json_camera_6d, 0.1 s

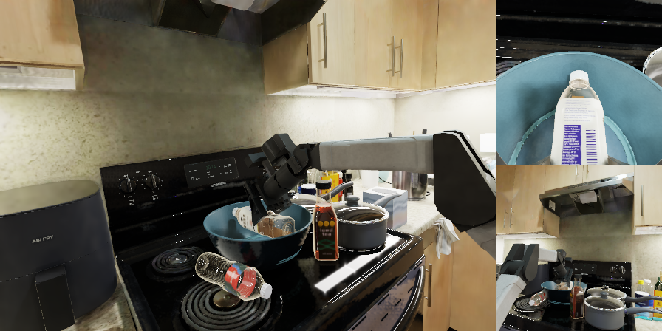R 42 148 666, -47 55 69, 76 -15 63, 57. Camera 368, -7 -99 -15
{"arm": {"position": [0.042, 0.148, 0.666], "rotation": [-0.452, -0.822, 0.346, 0.760, -0.152, 0.632], "gripper": 0.057}}

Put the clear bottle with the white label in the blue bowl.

{"arm": {"position": [0.045, 0.175, 0.673], "rotation": [-0.471, -0.800, 0.371, 0.760, -0.155, 0.631], "gripper": 0.016}}
